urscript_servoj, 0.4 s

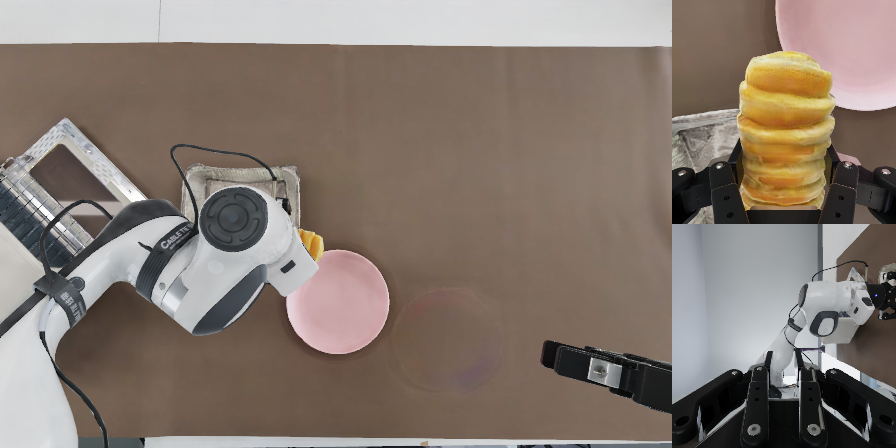R joints 15 -46 -12 -143 80 113 -6, 382 -185 520, 24 97 -9, -2 -9 -100, 26. L joints -2 15 -37 -115 9 128 58, 501 97 95, -1 -1 -100, -99 11 1, 61. Camera 451 -3 874, 11 1 -99, 0 -100 0
servoj([0.2622, -0.8051, -0.2042, -2.4938, 1.3886, 1.9787, -0.1103]) # right
rq_move(180) # right
servoj([-0.0267, 0.2554, -0.6371, -2.0122, 0.1615, 2.2260, 1.0062]) # left
rq_move(79) # left

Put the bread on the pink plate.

rq_move(181) # right
servoj([-0.0961, 0.2096, -0.6757, -2.0714, 0.1624, 2.2499, 0.8743]) # left
